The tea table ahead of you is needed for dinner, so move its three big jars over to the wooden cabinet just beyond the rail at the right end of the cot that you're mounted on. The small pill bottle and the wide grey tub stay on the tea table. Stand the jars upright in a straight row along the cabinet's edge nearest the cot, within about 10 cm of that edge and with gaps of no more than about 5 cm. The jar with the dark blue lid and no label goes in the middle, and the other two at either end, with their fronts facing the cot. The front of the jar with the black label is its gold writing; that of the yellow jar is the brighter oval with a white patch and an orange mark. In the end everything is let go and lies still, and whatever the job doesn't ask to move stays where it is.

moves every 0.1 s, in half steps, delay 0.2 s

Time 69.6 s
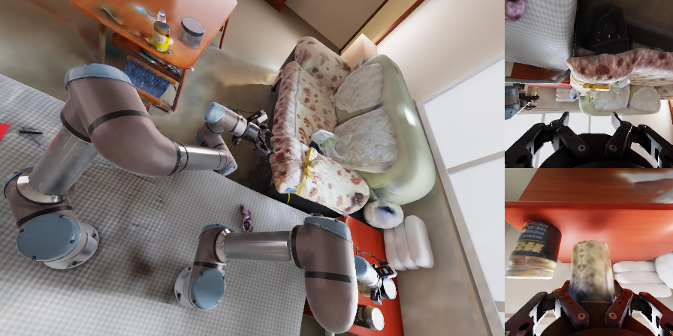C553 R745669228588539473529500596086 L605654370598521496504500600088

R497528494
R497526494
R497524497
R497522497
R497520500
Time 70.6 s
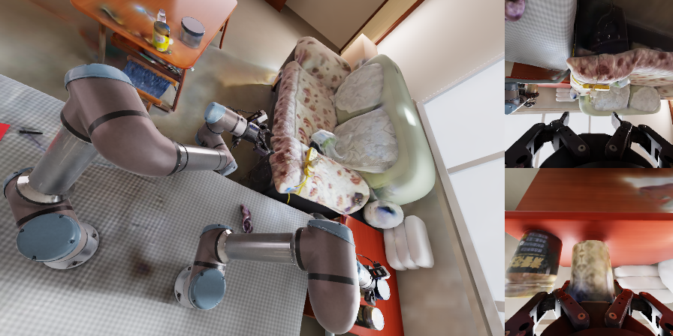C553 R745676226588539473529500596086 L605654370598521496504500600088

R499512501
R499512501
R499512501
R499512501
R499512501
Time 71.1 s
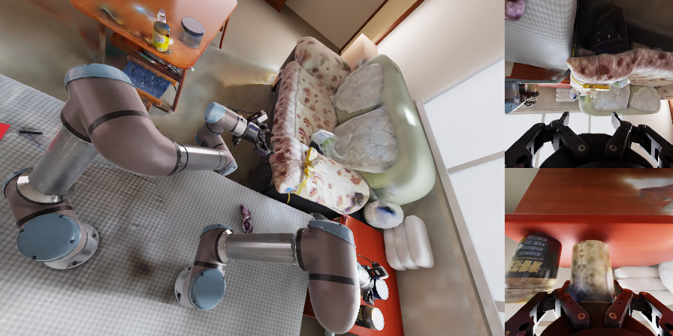C553 R745678226588539473529500596086 L605654370598521496504500600088

R499510501
R499510501
R499510501
R499510501
R499510501
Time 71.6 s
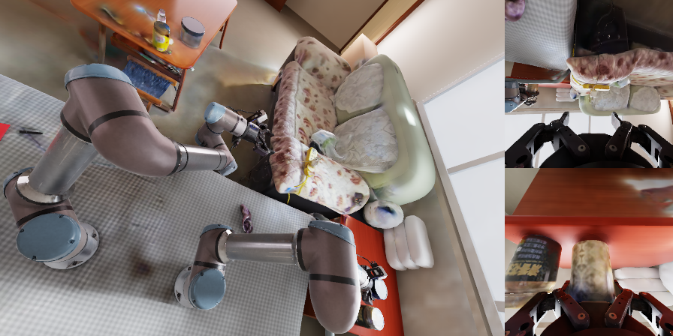C553 R745679226588539473529500596086 L605654370598521496504500600088

R499508501
R499506501
R499506501
R499504501
R499504501
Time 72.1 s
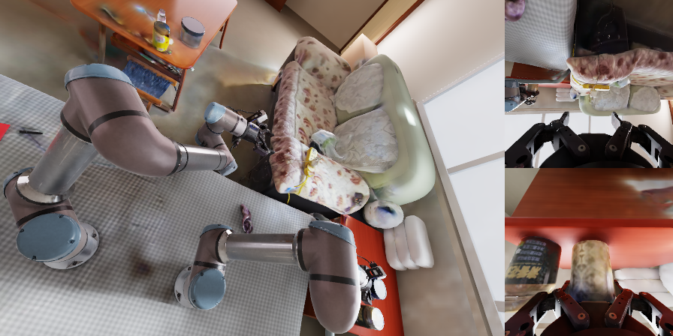C553 R745680226588539473529500596086 L605654370598521496504500600088

hold
hold
R499502501501500501514
hold
hold
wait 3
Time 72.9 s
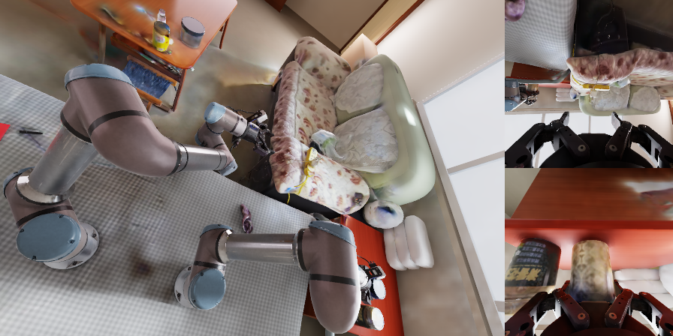C553 R745681226588539474529500596087 L605654370598521496504500600088

hold
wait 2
R500506500500500503500
R500512500502500507500
R499516501503500511500
R499514501502500510500
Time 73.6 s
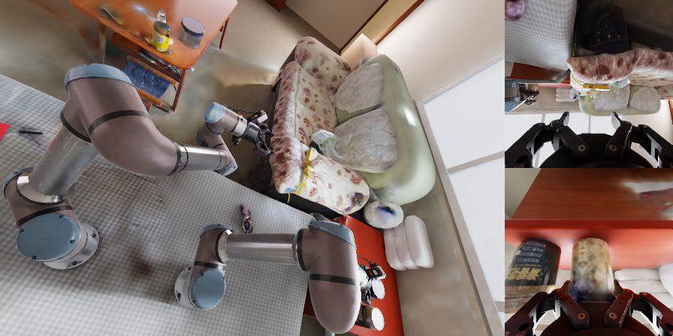C553 R745681226588540474529500596087 L605654370598521496504500600088

R496512502502500510500
R493510502502500507500
R492508503502500507500
R490508502502500507500
R492508503503500506500
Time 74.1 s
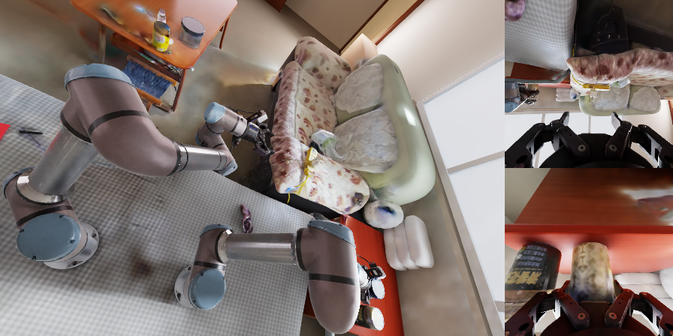C553 R744683226586544474529500596087 L605654370598521496504500600088

R492506503
R492502503
R492500503
R492498503
R492498503
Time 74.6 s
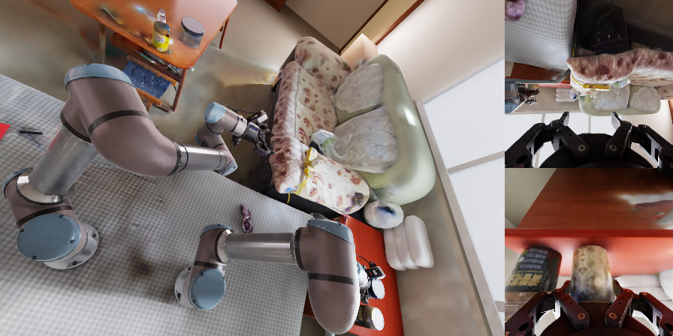C553 R743684227585547475529500596087 L605654370598521496504500600088

R492498503
R492498503
R493498502
R493498502
R493496502
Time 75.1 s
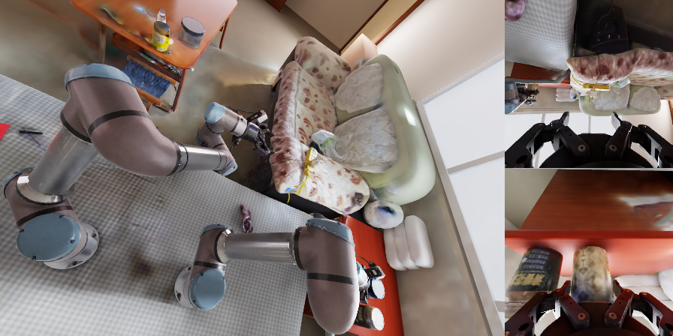C553 R741683227584547475529499596087 L605654370598521496504500600088

R493496502
R493496504
R494498503
R494498503
hold
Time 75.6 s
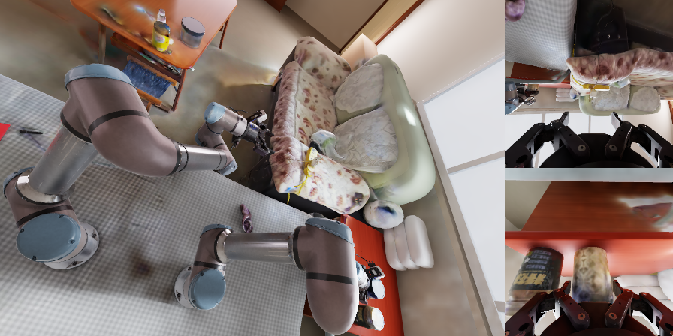C553 R740683227584547475529499596087 L605654370598521496504500600088

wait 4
R494490503
R487482505
R479474508
R473470508
R478476506
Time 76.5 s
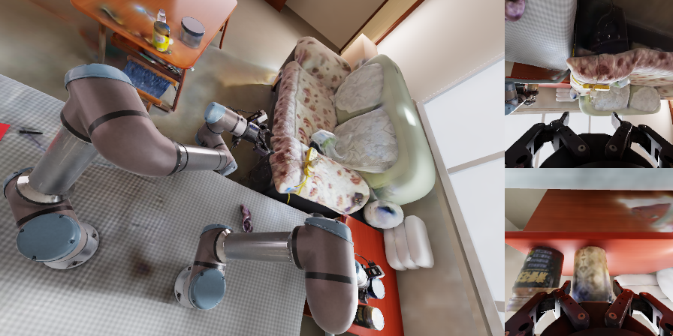C553 R739681228585547475529499596087 L605654370598521496504500600088

R478474506
R475474506
R473470508
R471468508
R471466508
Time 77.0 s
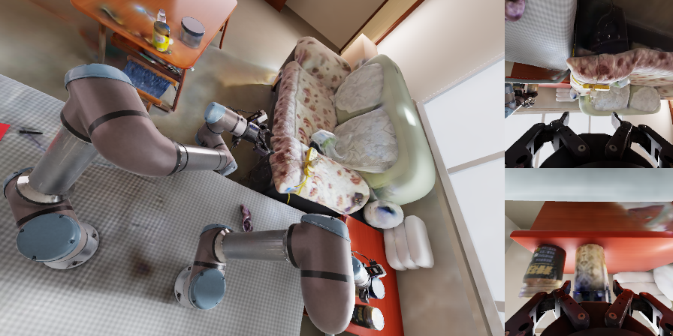C553 R736678229585547475529499596087 L605654370598521496504500600088

R478474506
R476474508
R475472506
R473470508
R471468508
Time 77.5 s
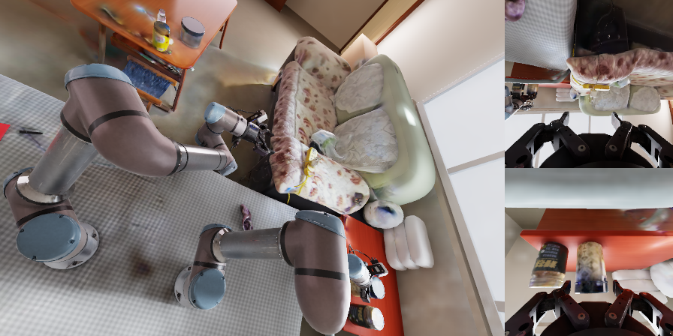C553 R732673230585547475529499596087 L605654370598521496504500600088

R469466510
R476474508
R485482505
R490490502
R496496502
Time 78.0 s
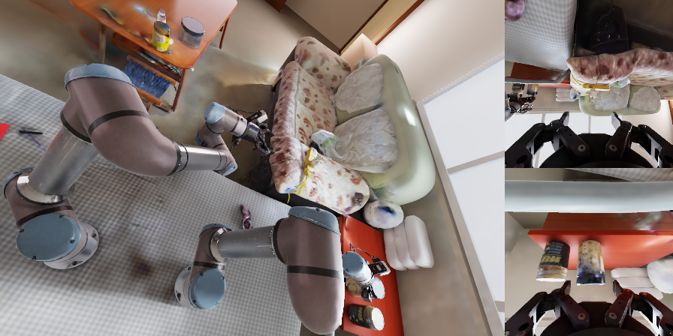C553 R727668232585547475529499596087 L605654370598521496504500600088

hold
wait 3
L495506531500494500500
L473520617499474501500
L430542741500446503500
L432538724500450503500
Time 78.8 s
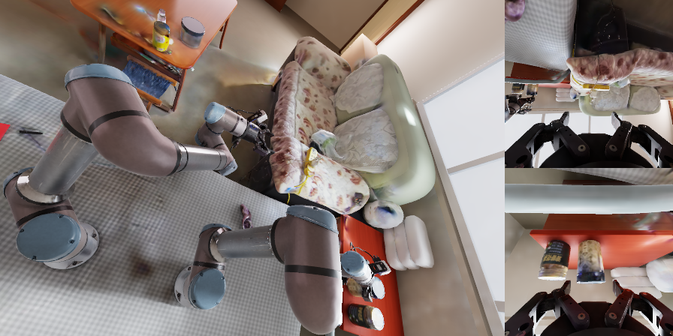C553 R726667232585547475529499596087 L605655371598521497503500600088

L371560834500424503500
L388548763500440503500
L409536700500454500500
L334554786500430500500
L362544727500444500500
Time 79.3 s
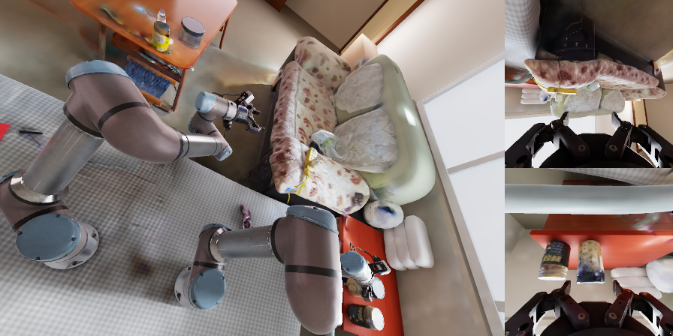C553 R726667232585547475529499596087 L593661408594522525474500597088

L384536682500454500500
L287558772500428500500
L320548718500442500500
L349538676500452500500
L238560748500426500500
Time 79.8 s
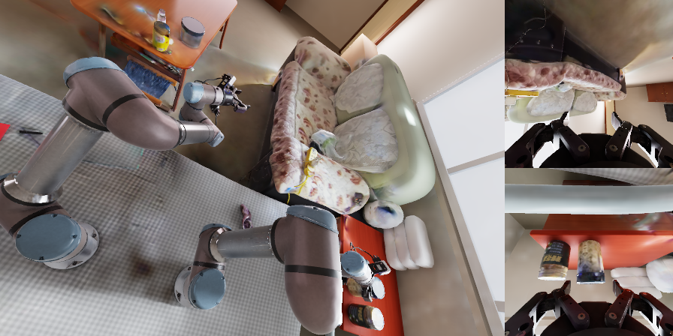C553 R726667232585547475529499596087 L572668442583523551447499585088

L284548695500440500500
L321540656500452500500
L211560703500430500500
L266548656500444500500
L307538624500454500500
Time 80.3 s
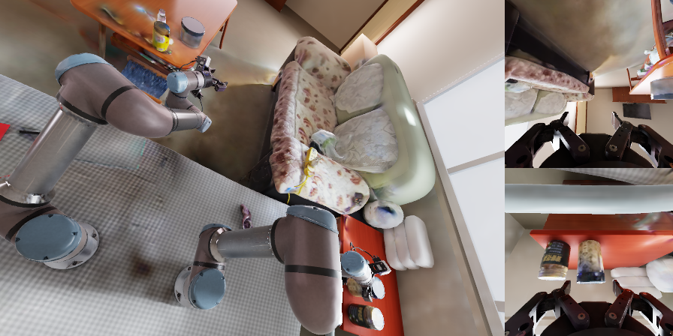C553 R726667232585547475529499596087 L541676473563523574424499565088

L212556652501436499500
L270544614501448499500
L313534588501460499500
L244546600503446500500
L300536573503458500500
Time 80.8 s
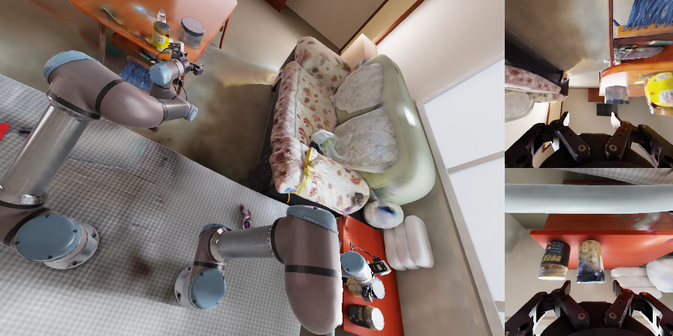C553 R726667232585547475529499596087 L508683494541523588409499542088

L247546581503448500500
L307534557501460499500
L325530547501464499500
L381520528501476499500
L424512517501484499500
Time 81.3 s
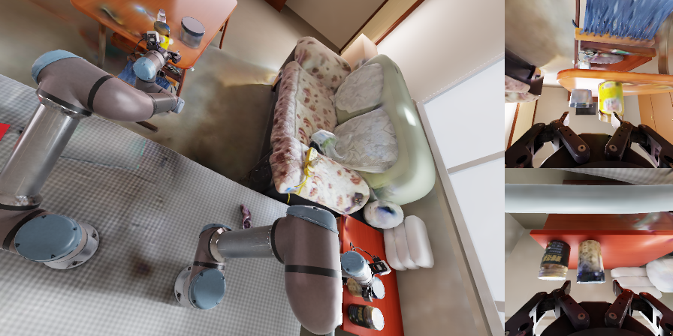C553 R726667232585547475529499596087 L472689507516521596401499517088

L458506510501492499500
L479502505
L489502503
L496500502
hold
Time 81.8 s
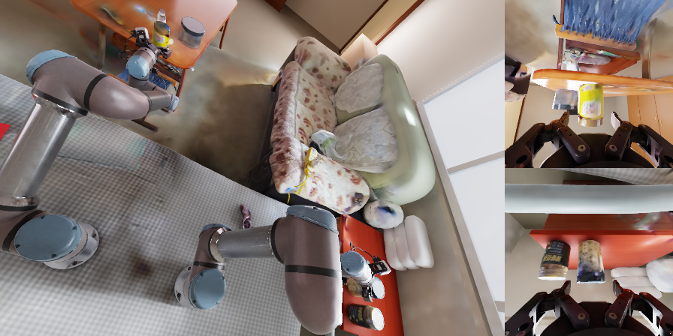C553 R726667232585547475529499596087 L461691510508521597400500509088

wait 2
L499506510
L501512520
L501520531
L501524537
L501526540
L503528541
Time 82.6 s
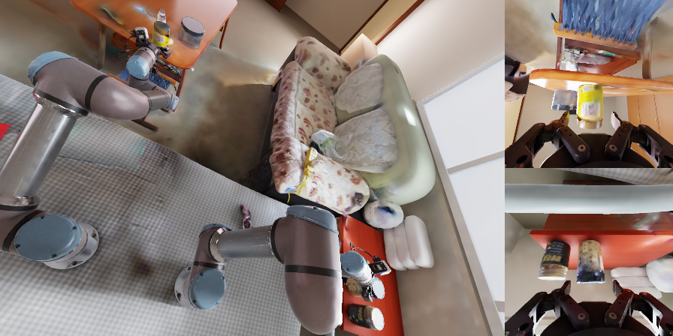C553 R726667232585547475529499596087 L461693512508521598400500508088

L503526538
L503526538
L503526538
L503526538
L501528540
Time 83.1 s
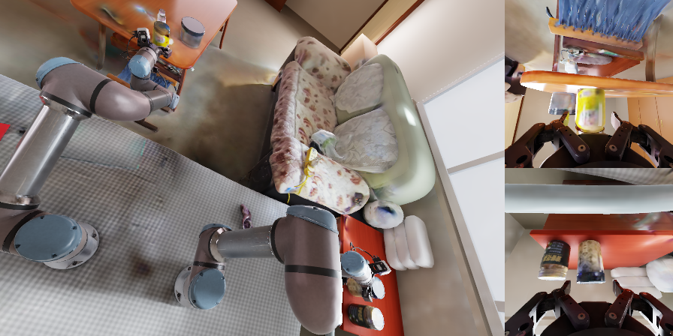C553 R726667232585547475529499596087 L461696517508521598400500508088

L503528541
L503528541
L503526538
L503522538
L503518538
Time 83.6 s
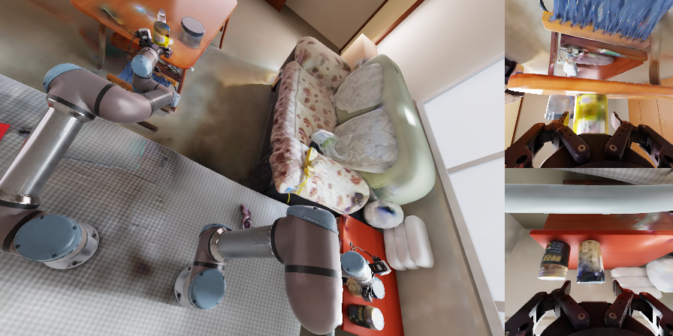C553 R726667232585547475529499596087 L461700523508521598400500508088

L503516538
L503514535
L502510532
L501508531
L501506523
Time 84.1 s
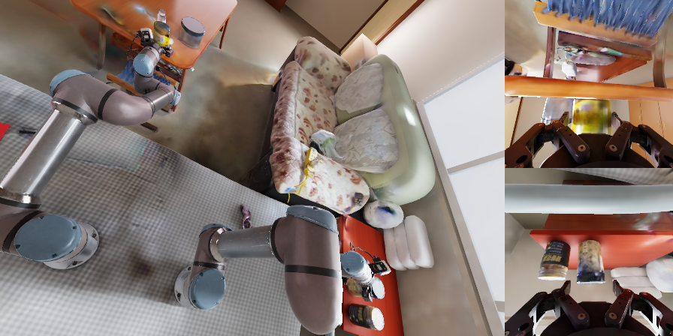C553 R726667232585547475529499596087 L462703529508521598400500508088

L501504520
L500504514
L500502511499500501460
L500502506499500501460
L500502503499500501460
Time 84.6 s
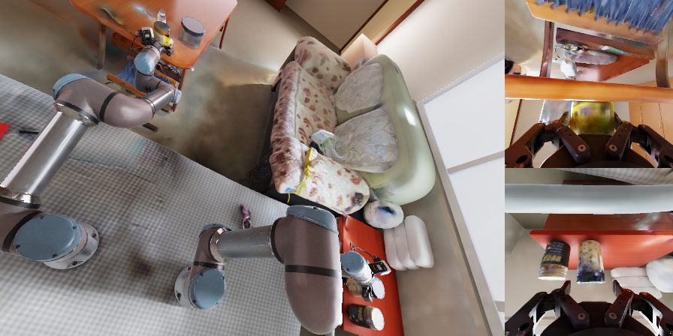C553 R726667232585547475529499596087 L462704533508521598400500508088

hold
L499502501500500500460
L499502501500500500460
L500502500500500500460
L500500500
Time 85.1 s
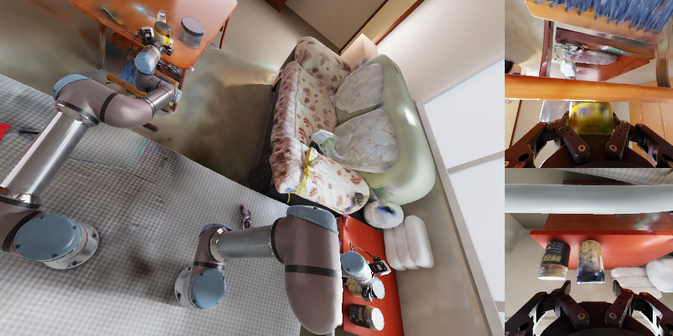C553 R726667232585547475529499596087 L462704533508521597400500508083

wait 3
L499490499
L498478496
L498478496
L500466492
L500458489
L500460489
L498468490
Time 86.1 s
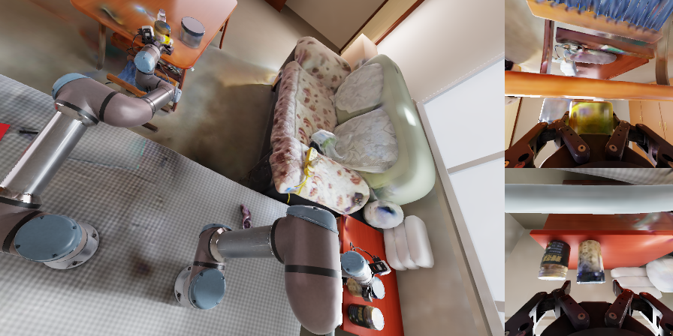C553 R726667232585547475529499596087 L462702533508521597400500508083

L500476494
L501482496
L501488499
L501490499
L501490499
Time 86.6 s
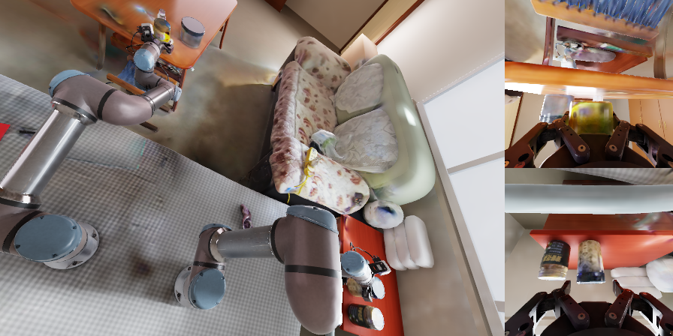C553 R726667232585547475529499596087 L462699532508521597400500508083

L501490499
L501490499
L500490500
L500490500
L501492501
L501494501
L501494501
L500494500
L500494500
L500496500
L500496500
L500496500
L500496500
L500496500
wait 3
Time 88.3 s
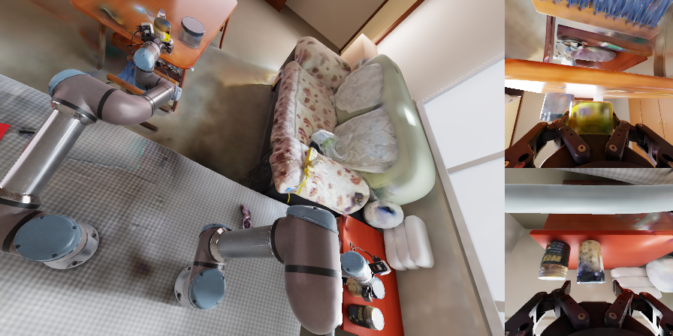C553 R726667232585547475529499596087 L462698531508521597400500508083

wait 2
R500500503499498501500
R503500517497496503500
R508502538496490507500
R513500565496484513500
R517500593495478517500
R518498624492472523500
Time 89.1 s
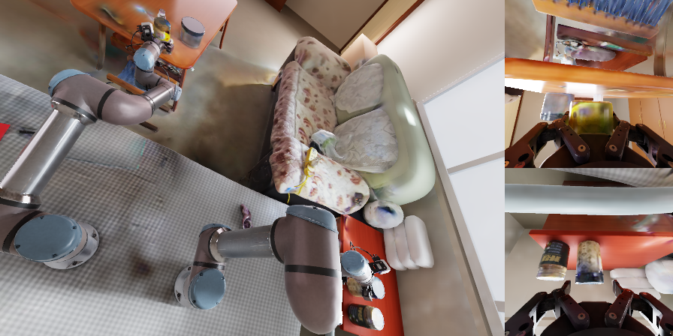C553 R727667234584548476527501596087 L462698531508521597400500508083

R515494651491466527500
R509492678488460530500
R497488702487454534500
R482484724484448537500
R464480743482444540500
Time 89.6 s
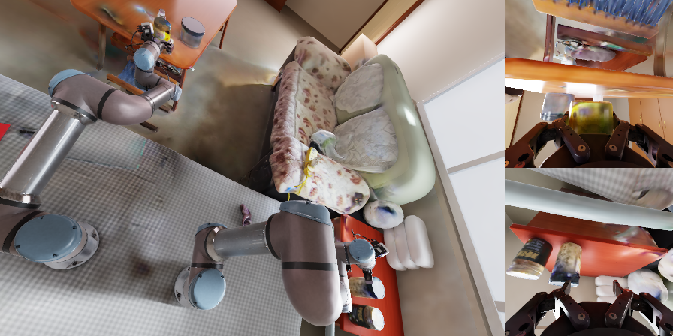C553 R729667252580558486512507599087 L462698531508521597400500508083

R442476755480440542500
R449478698484452532500
R429474702483450533500
R406470708481446535500
R377462728479438537500
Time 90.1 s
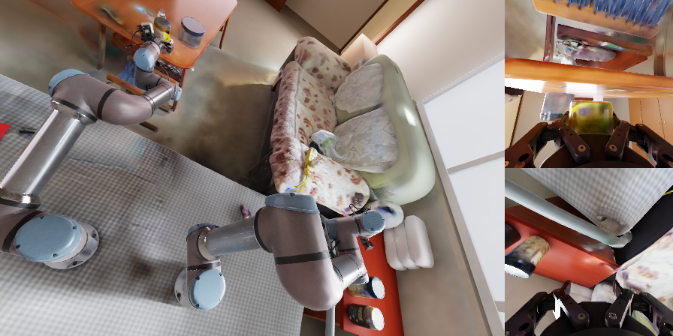C553 R725665284570571500485515598087 L462698531508521597400500508083

R394468680483450530500
R370460685481446532500
R346456685480444533500
R314446693477436536500
R347454652481450529500
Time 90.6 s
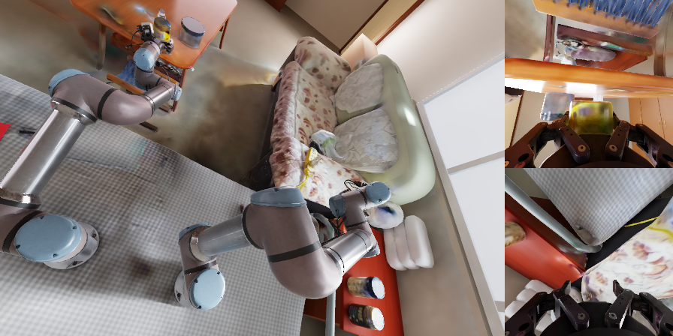C553 R711662314555583510456518588087 L462698531508521597400500508083

R325450646480446530500
R308444635478444529500
R282436633476438532500
R322448602481452526500
R311444591481450526500
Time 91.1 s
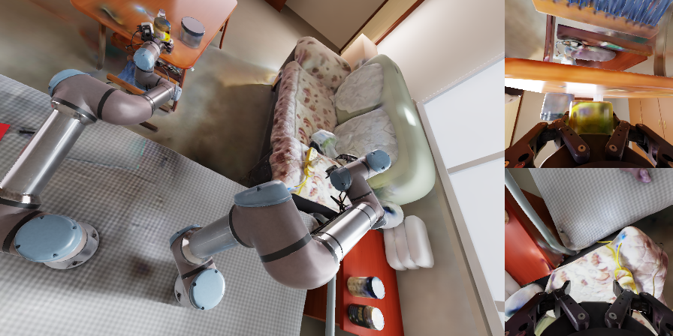C553 R687655339536592514430517569087 L462698531508521597400500508083

R302440577481450526500
R287436569478446526500
R278432558478446526500
R282432545478448526500
R296436531481452523500
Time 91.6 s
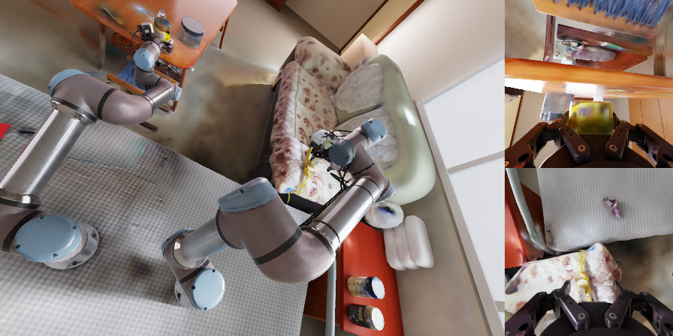C553 R657647354519598511412512546087 L462698531508521597400500508083

R318440519482458522500
R345448508486464517500
R377458503488470513500
R411468499492478509500
R443478499495486506500
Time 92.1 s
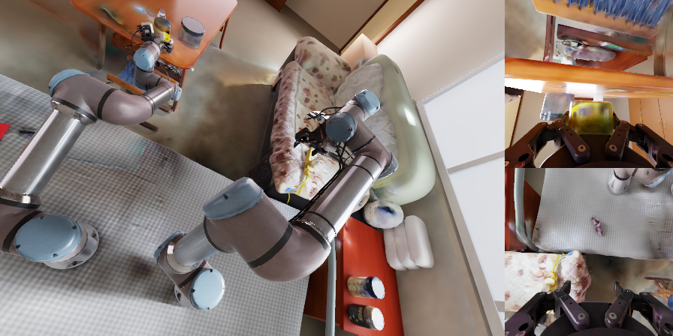C553 R627638360504600503402503521087 L462698531508521597400500508083

R466486498497492503500
R482490499
R490494499
R494494500
R497496500
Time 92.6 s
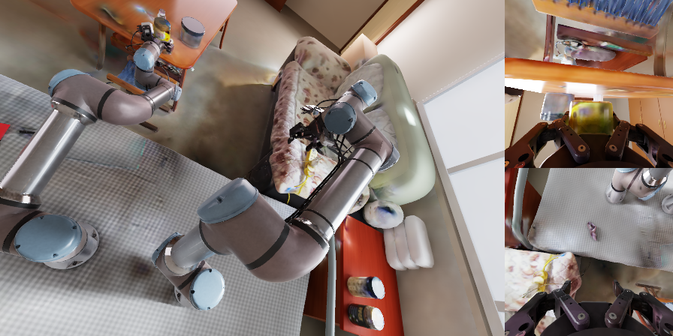C553 R616634360500600500401500512087 L462698531508521597400500508083

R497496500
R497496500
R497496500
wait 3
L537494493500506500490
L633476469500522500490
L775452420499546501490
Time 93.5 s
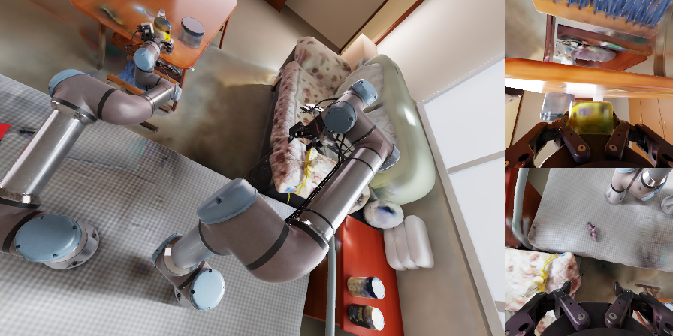C553 R616634360500600500401500512087 L462698531508521597400500508083

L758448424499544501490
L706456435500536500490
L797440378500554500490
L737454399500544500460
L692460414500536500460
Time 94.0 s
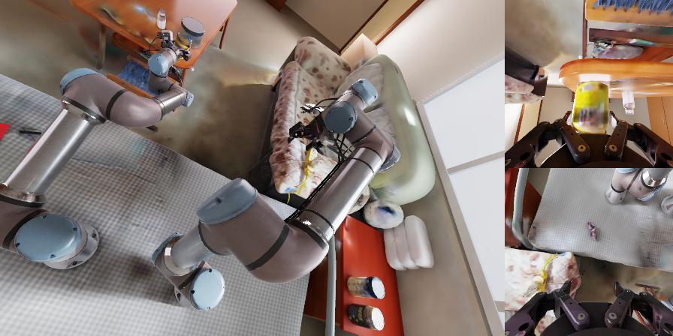C553 R616634360500600500401500512087 L491693523525522594403500525076

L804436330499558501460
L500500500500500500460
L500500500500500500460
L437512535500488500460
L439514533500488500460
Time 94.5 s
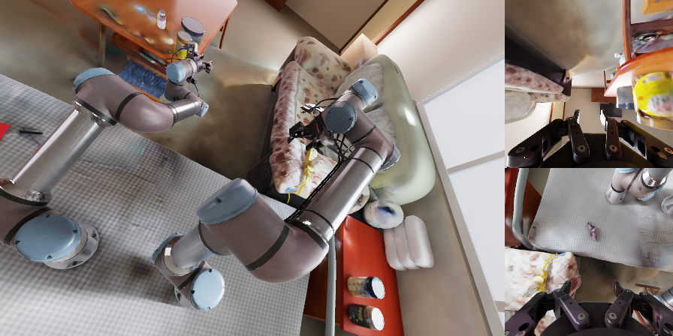C553 R616634360500600500401500512087 L524687509544522587411500545045

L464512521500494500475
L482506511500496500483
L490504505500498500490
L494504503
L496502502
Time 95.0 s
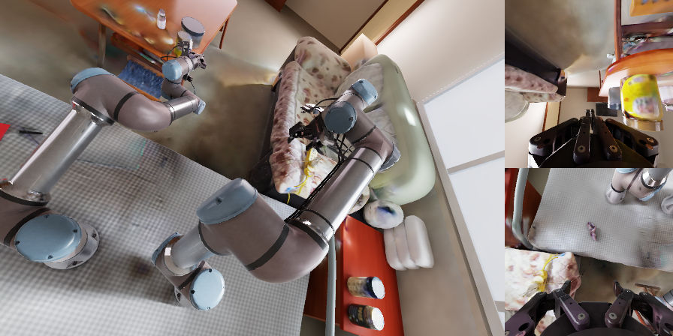C553 R616634360500600500401500512087 L517688513540522589409500541004

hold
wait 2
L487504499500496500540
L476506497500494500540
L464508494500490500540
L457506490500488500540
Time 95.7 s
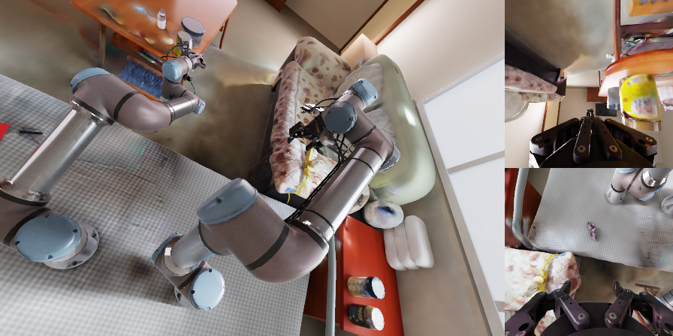C553 R616634360500600500401500512087 L516688513539522590408500540000

L453502489500488500540
L452502490500486500540
L456502492500488500540
L456502494500488500540
L455502496501488499540
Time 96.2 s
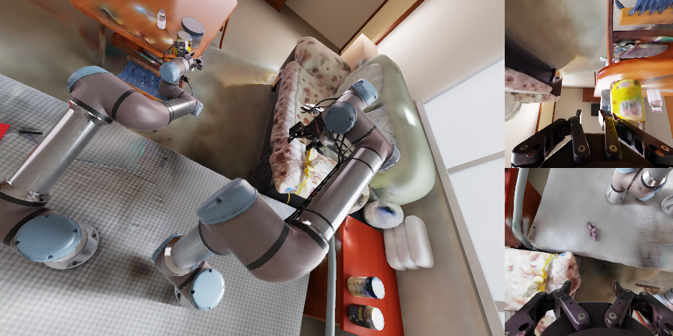C553 R616634360500600500401500512087 L510690512534522592406500535044

L453502497501488499528
L452502496501486499514
L453502497500486500508
L455502499500488500500
L458502499500488500500
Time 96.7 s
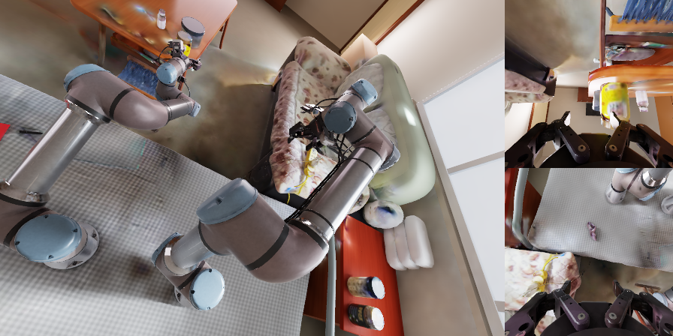C553 R616634360500600500401500512087 L503691511528522594404500528086

L469500498500492500500
L472500501500492500500
L475500501500492500500
L475500501500492500500
L476500502501492499500
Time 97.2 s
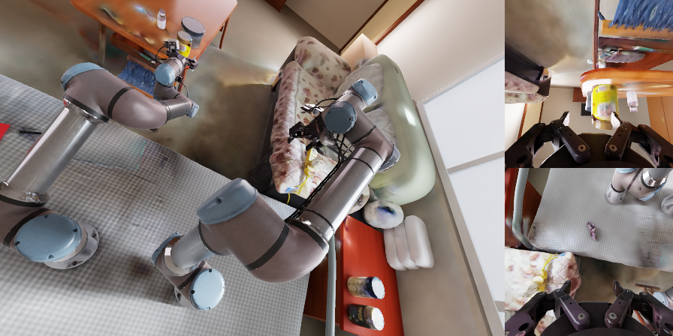C553 R616634360500600500401500512087 L497692511522522595403500523087

L476500502503494500500
L477500504503494500500
L479502502
L482504502500496500500
L483506503499496501500
